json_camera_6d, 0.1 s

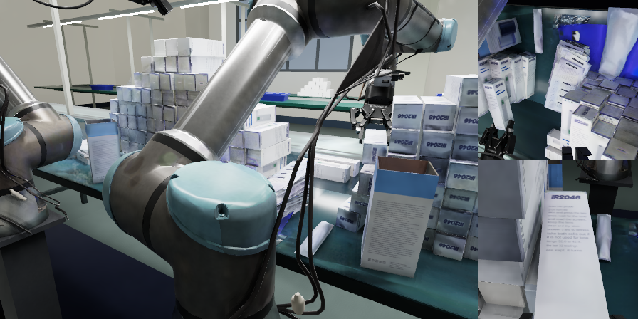R 351 -50 799, -29 86 -43, -92 -11 38, 60. L -164 -335 678, 61 72 32, -72 34 60, 5. Camera 347, 0 -96 -29
{"right": {"position": [0.351, -0.050, 0.799], "rotation": [-0.279, -0.505, -0.817, -0.916, -0.115, 0.384], "gripper": 0.060}, "left": {"position": [-0.164, -0.335, 0.678], "rotation": [-0.328, 0.599, -0.731, -0.718, 0.344, 0.605], "gripper": 0.005}}

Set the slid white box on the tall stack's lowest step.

{"right": {"position": [0.339, -0.058, 0.768], "rotation": [-0.330, -0.332, -0.884, -0.916, -0.113, 0.385], "gripper": 0.060}, "left": {"position": [-0.164, -0.335, 0.678], "rotation": [-0.328, 0.599, -0.731, -0.718, 0.344, 0.605], "gripper": 0.006}}
